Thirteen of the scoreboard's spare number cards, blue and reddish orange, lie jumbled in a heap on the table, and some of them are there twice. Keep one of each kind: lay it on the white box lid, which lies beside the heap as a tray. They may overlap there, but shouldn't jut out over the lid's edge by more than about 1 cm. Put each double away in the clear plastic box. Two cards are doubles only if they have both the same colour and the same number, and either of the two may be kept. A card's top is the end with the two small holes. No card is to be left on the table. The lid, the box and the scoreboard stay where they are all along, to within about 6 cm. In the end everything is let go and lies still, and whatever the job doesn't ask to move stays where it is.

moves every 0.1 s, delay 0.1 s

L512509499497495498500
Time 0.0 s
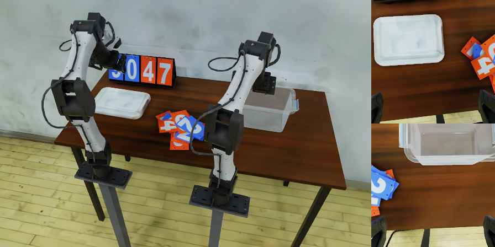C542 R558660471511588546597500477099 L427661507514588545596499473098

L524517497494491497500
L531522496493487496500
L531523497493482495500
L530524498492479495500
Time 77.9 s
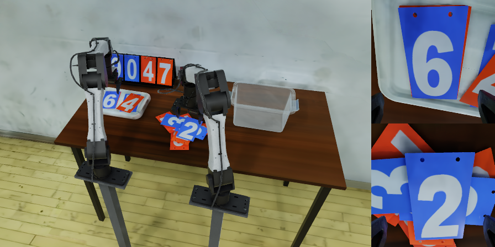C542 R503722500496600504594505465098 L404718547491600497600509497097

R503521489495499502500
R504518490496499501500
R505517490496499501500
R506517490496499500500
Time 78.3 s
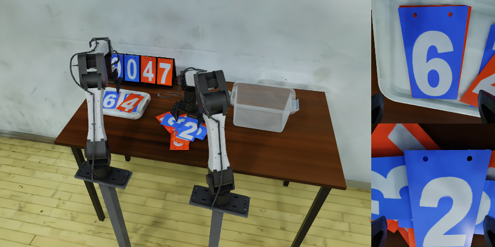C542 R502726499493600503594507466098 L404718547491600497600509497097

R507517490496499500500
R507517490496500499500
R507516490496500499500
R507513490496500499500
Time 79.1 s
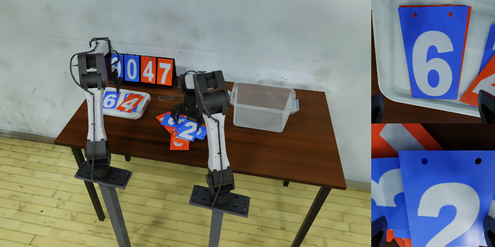C542 R501730499493600502594508466098 L404718547491600497600509497097

R507507490497500499500
R506504493
R504501497
R503500498
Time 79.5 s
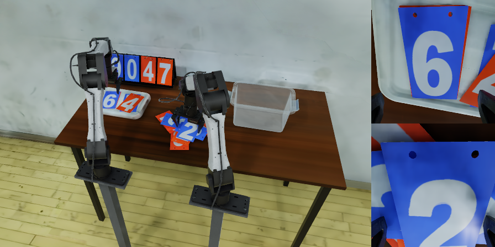C542 R502732497493600500594506466098 L404718547491600497600509497097

R503500498
R502500498
R502500498
R502500499
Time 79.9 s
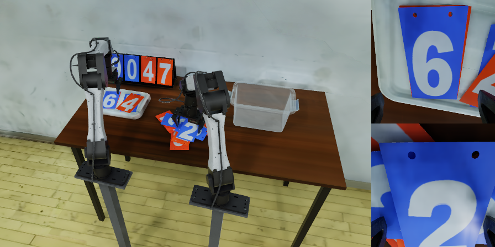C542 R503732497493600500594507466098 L404718547491600497600509497097

hold
hold
hold
hold
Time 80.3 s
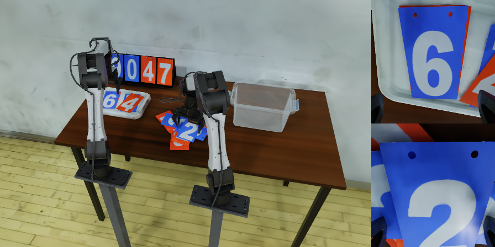C542 R503732497493600500594507466098 L404718547491600497600509497097

R501500500500500500495
R501500500500500500495
R500500500500500500494
R499500500500500500494
R499500500500500500494
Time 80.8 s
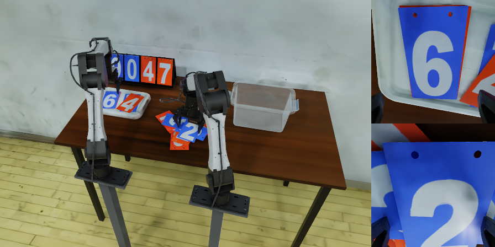C542 R503732497493600500594507466090 L404718547491600497600509497097

R499500500500500500494
R499500500500500500494
R499499500500500500494
R499500500500500500494
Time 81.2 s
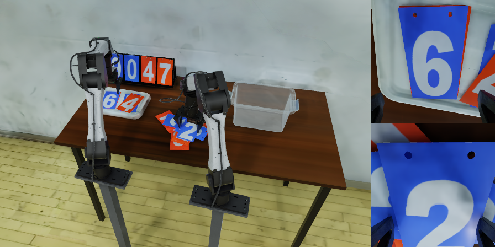C542 R503732497493600500594507466081 L404718547491600497600509497097

R499500500500500500494
R499500500500500500494
R499500500500500500494
R500500500500500500494
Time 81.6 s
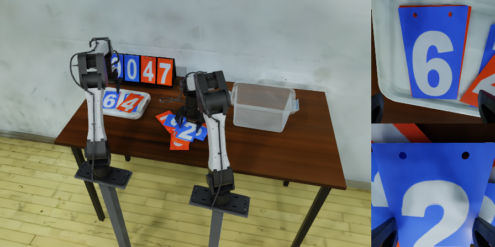C542 R503732497493600500594507466075 L404718547491600497600509497097

R500500500500500500495
R500500500500500500495
R500493502502500500507
R499487504503500501500
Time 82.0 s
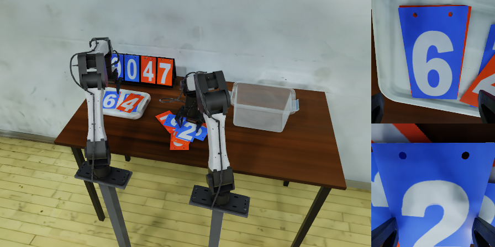C542 R503732497493600500594507466075 L404718547491600497600509497097

R498473507508500502500
R497458511513500504500
R497461510512500504500
R498473506508500503500
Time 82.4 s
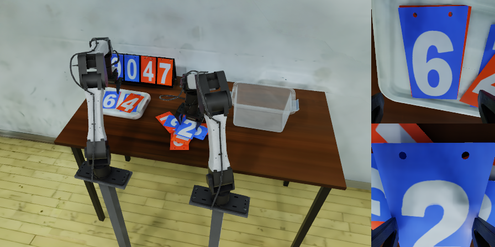C542 R503724498491599508594512467075 L404718547491600497600509497097

R499488502503500501500
R499494501
R499494502
R499494502
R499494502
R499494502
R499494503
R499495503
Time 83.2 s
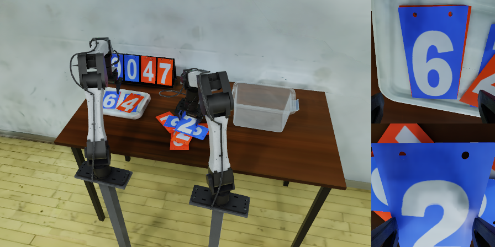C542 R503723499490599509594513467075 L404718547491600497600509497097

R499496503
R499496502
R499497502
R499497502
R499499502
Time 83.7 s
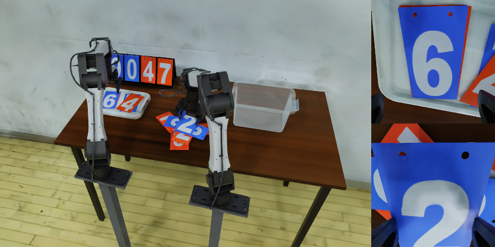C542 R503722499490599510594513467075 L404718547491600497600509497097

R499499502
R499499502
R499499502
hold
hold
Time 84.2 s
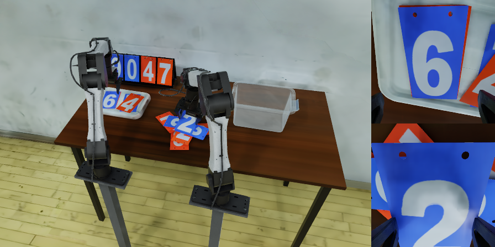C542 R502721499490599511594513467075 L404718547491600497600509497097

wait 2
R511486502499508500500
R523471504498516500500
R531459510499523500500
R534455513500527499500
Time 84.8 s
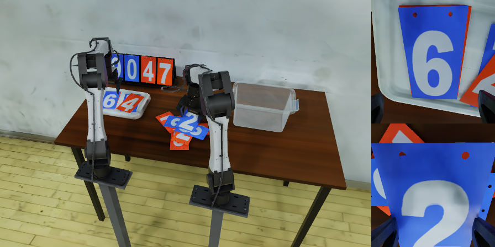C542 R508714499491599507589511456075 L404718547491600497600509497097

R534455513501528499500
R535459513501528498500
R539467512501529498500
R542474513500529497500
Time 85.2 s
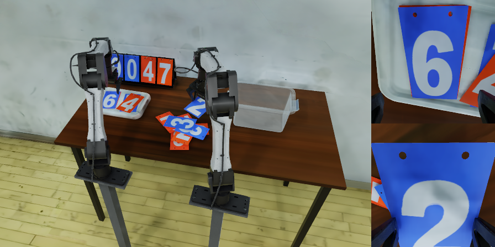C542 R519697503494599511573512433075 L404718547491600497600509497097

R543486512499528498500
R543495513498527498500
R533503509497520498500
R534507509498519498500
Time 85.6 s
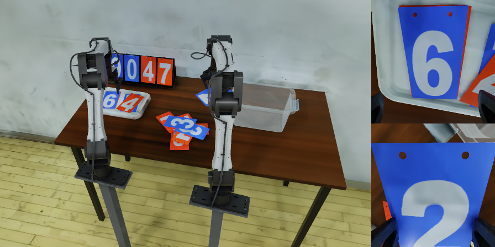C542 R532689506498599514553513416075 L404718547491600497600509497097

R538508510499520499500
R536509509498518499500
R539512509498519499500
R540513510499520499500
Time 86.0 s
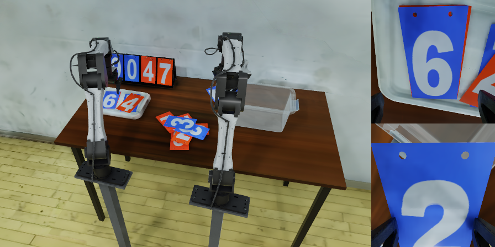C542 R543687509500598517537516408075 L404718547491600497600509497097

R536514508499518500500
R540513509500519500500
R541513512501519500500
R538513513501518500500
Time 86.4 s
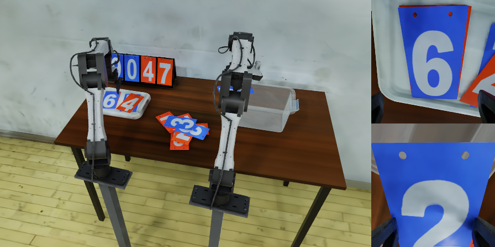C542 R555687511503598519518519403075 L404718547491600497600509497097

R539514512500519501500
R542514513501520501500
R538514510500518501500
R537522508498518503500
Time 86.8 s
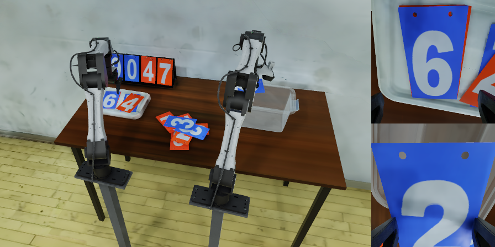C542 R567687514507597523499524403075 L404718547491600497600509497097

R537529509497518504500
R534533508496516504500
R523543504491512505500
R512550502488508506500
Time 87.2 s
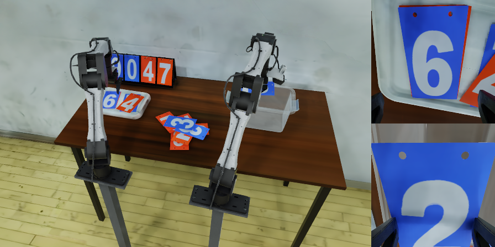C542 R578693517507598521483522404075 L404718547491600497600509497097

R506551502488505506500
R504555501487503506500
R503556499487502506500
R502551499488502505500
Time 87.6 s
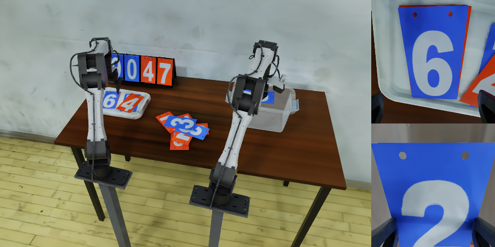C542 R579706518503599510480511403075 L404718547491600497600509497097

R502550498490502504500
R502545498493502503500
R501543496494501503500
R500537493493501503500
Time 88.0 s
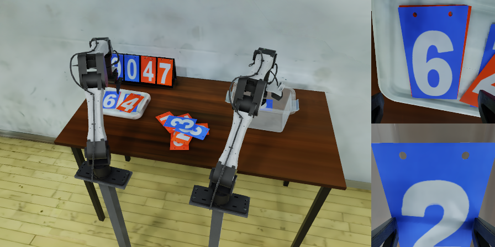C542 R579716518501600505479505402075 L404718547491600497600509497097

R500532493494501503500
R500532495495501502500
R500534493494501502500
R499531492494501503500
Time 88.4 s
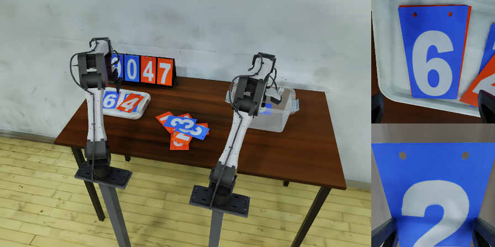C542 R579721518500600504479504402075 L404718547491600497600509497097

R500528493494501502500
R500529493495501502500
R500531493495501502500
R499531491494501503500
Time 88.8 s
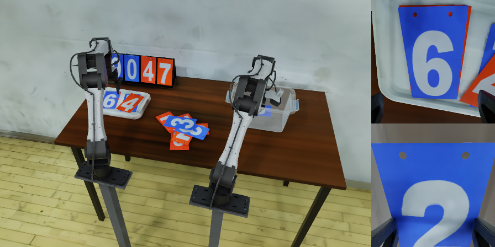C542 R579724518500600503479503402075 L404718547491600497600509497097

R499525492494501502500
R500523493495501502500
R500523493495501502500
R499523493495501502500
R499523492495501502500
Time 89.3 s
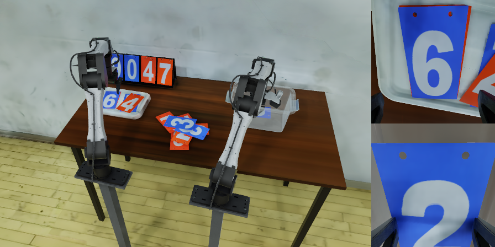C542 R579724518500600503479503402075 L404718547491600497600509497097

R499522492494501502500
R500518493495501502500
R501513496497501501500
R500506497
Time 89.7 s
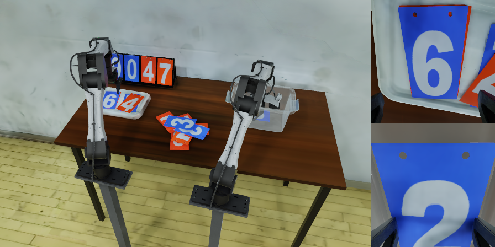C542 R579729517498600499478499402075 L404718547491600497600509497097

R500502498
hold
hold
hold
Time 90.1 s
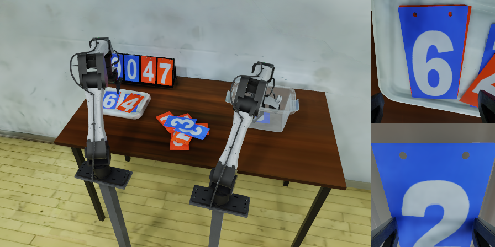C542 R579730516498600498478498402075 L404718547491600497600509497097

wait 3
R500498501
R500498501
R501498501
R501498501500500500514 L514500494500508499500
R500498501500500500511 L528500488499516499500
R501498501500500500505 L538498484499523499500
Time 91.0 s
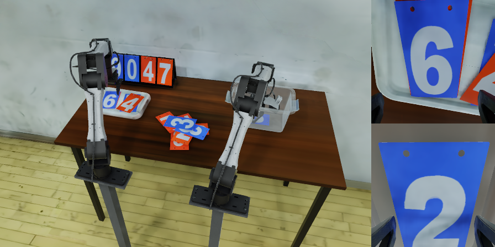C542 R579731516498600498478498402086 L406720543492599493599508493097

R501498502 L545493486501527498500
R501498502 L545492486501528497500
L543494486501527497500
R500486500501500500500 L540496487501525497500
